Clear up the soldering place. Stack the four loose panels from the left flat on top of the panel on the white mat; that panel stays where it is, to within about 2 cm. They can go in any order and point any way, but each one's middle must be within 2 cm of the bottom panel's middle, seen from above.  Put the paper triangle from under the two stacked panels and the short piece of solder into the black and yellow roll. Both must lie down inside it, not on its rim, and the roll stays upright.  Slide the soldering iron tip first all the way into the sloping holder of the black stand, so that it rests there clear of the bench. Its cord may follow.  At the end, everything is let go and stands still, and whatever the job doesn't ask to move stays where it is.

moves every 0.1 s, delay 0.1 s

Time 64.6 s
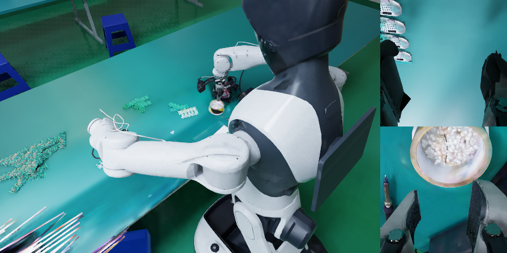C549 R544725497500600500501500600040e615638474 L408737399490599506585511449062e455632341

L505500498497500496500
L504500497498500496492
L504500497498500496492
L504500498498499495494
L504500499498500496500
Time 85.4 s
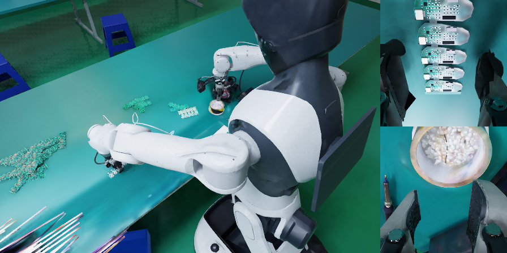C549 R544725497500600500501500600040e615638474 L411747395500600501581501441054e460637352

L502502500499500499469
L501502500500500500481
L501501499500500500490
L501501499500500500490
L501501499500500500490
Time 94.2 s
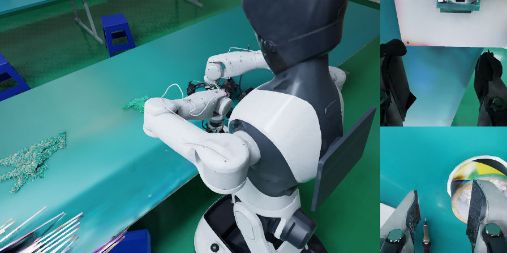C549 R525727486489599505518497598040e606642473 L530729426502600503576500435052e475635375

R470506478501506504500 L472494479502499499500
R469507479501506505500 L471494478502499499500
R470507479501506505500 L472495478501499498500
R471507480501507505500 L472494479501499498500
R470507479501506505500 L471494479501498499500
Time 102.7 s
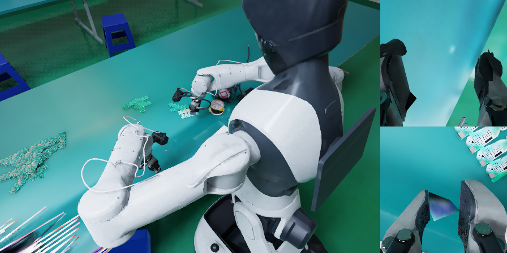C549 R509732477481598509531497595024e597652468 L462716376510599514583499444053e460622295

R530496521499493495490
R530498521499492494490
R530500520498491494490
R530500521499492494490
R530501521499493494490
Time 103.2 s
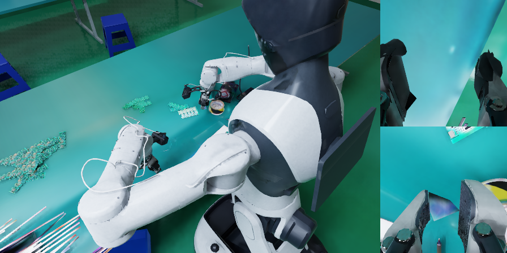C549 R524731487490599504516498599024e605648471 L462716376510599514583499444053e460622295

R530502521499493495490
R530503521499494495490
R530505520499494495490
R529506520499493495490
R521518514499496496490
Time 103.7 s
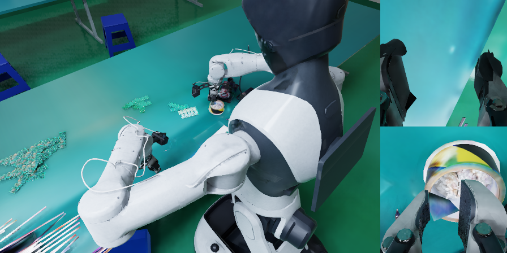C549 R539733497498600500502500600024e610646472 L462716376510599514583499444053e460622295

R511528508e495505498
R504522500500499499514e495503498
R503509499500499499507
hold
hold
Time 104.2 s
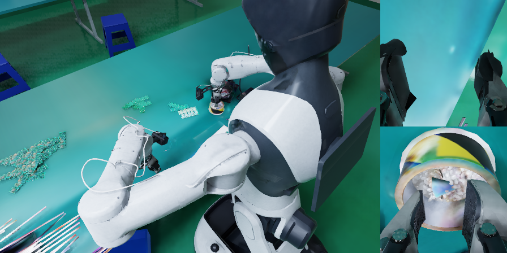C549 R542740498500600500501500600031e610647472 L462716376510599514583499444053e460622295

hold
hold
hold
R500489499
R500478499
R499464501500500501506
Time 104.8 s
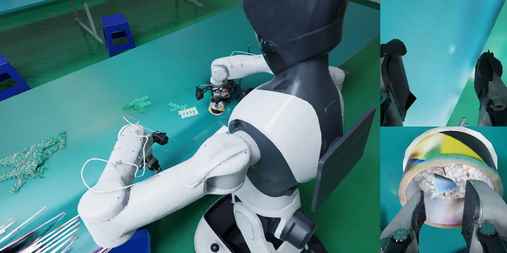C549 R542736497500600500501500600031e611646473 L462716376510599514583499444053e460622295

R499457502500500501506
R499472503
R499490502
hold
hold
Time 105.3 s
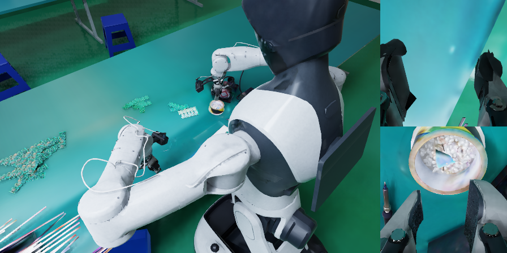C549 R541725498499600500500500600036e614641474 L462716376510599514583499444053e460622295

hold
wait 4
R503502500e503500500
R511507501501501501500e513501501
R522514502502503503500e527501500
R535521500502503505500e541501499
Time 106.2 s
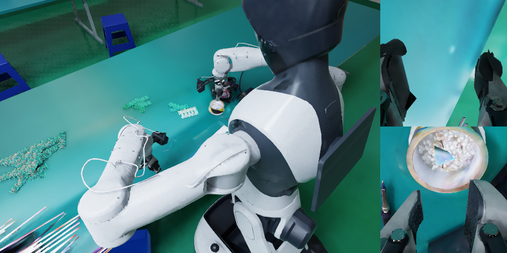C549 R545728498496600502503498600036e620641473 L462716376510599514583499444053e460622295

R545525495502503506500e551500495
R551526488501504507500e558498491
R553524479500504509500e562496485
R553519472500504510500e563492479
R550512464500505511500e561489473
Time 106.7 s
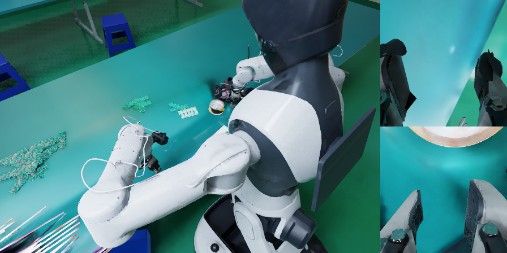C549 R568739492481598506510496599036e646639467 L462716376510599514583499444053e460622295

R543505459500505512500e557487469
R535498457499505512500e550485467
R527493459499505511500e541485468
R519490465499504509500e532486472
R512490473499503507500e522488478
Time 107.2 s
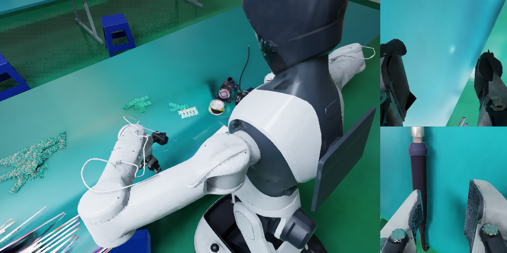C549 R584737473462592508520499598036e669633454 L462716377510599514583499444053e460622295

R506493484500502505500e513493486
R502497494e505498494
R499498500
R498499502
R499499501
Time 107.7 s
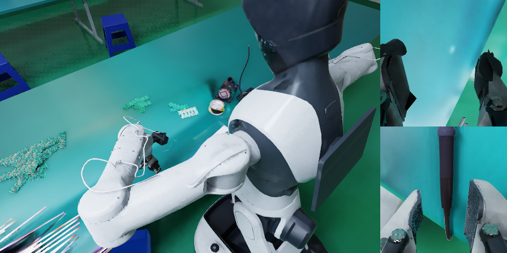C549 R586735469458590509522501598036e673631450 L462716377510599514583499444053e460622295

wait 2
R498510502
R496520502
R499527500
R501527498
R502518498
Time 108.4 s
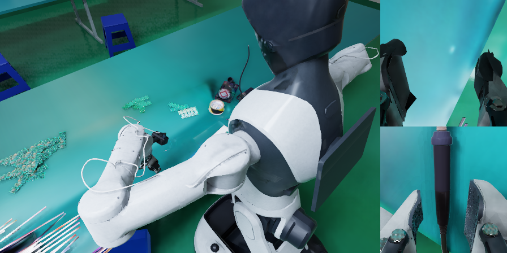C549 R584744470457590510522500598036e670633453 L462716377510599514583499444053e460622295

R501510498
R500507499
R501505499500500499464
R501502499500500499464
R500501499500500500477
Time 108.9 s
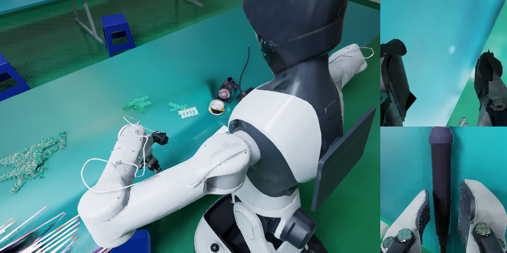C549 R584747470458590510522500598014e668635455 L462716377510599514583499444053e460622295

R500501499500500500488
R500501499499500500488
R501501498499500500488
R500486499
R500471499
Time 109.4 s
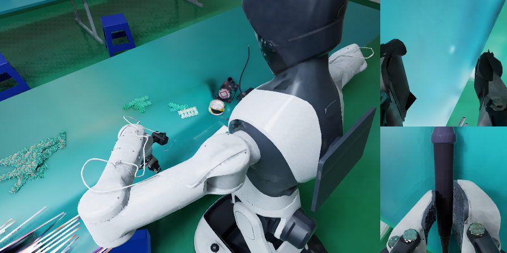C549 R585744469459591508522501598014e669634454 L462716377510599514583499444053e460622295

R498475502
R498489503
R499498501
hold
hold
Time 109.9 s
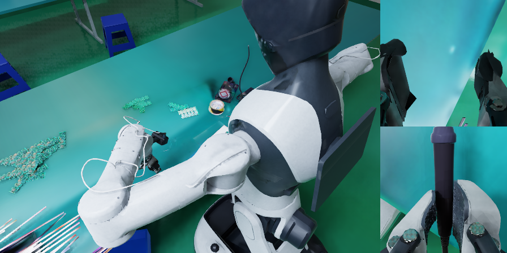C549 R585739469458590509522500598013e672632450 L462716377510599514583499444053e460622295

hold
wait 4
R502481498497504499490
R503461496493508499490
R501447497492510500490
R502444498492510500490
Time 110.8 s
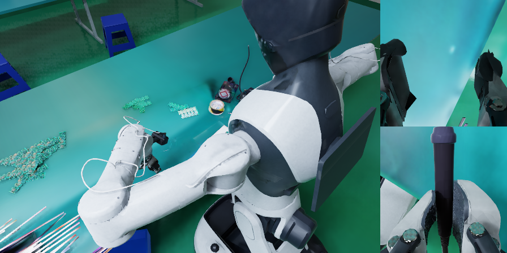C549 R586727467461592504531509594013e676630446 L462716377510599514583499444053e460622295

R501443498492510500490
R501444499492511500490
R501444499492511500490
R502444499492511500490
R500444503491511500490
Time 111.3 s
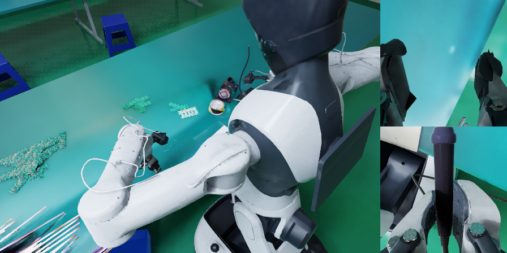C549 R588697464463593493551527582013e681627438 L462716377510599514583499444053e460622295

R497444506491512499490
R492455513492513500490
R487467516493513501490
R487479517494516502490
R486484517495518503490
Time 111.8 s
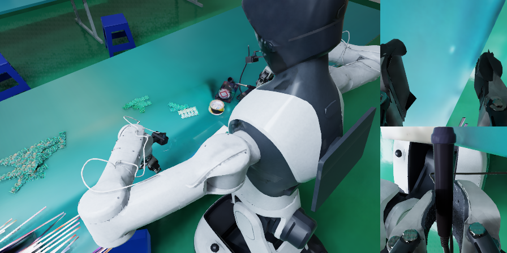C549 R584680469460591489567537564013e679629441 L462716377510599514583499444053e460622295

R486490520494519503490
R484492522494518503490
R483496523494518503490
R481499524494519503490
R482503524494519502490
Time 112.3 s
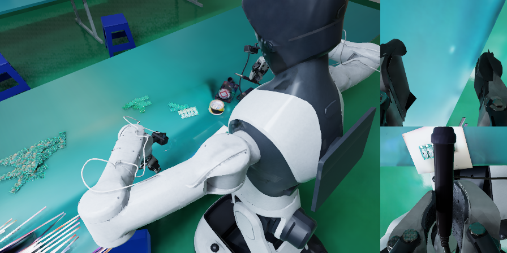C549 R576676480452587494582547533013e675629447 L462716377510599514583499444053e460622295

R482505524494519502490
R482508523494519503490
R483511523494519503490
R484515522494519502490
R485517521493518501490
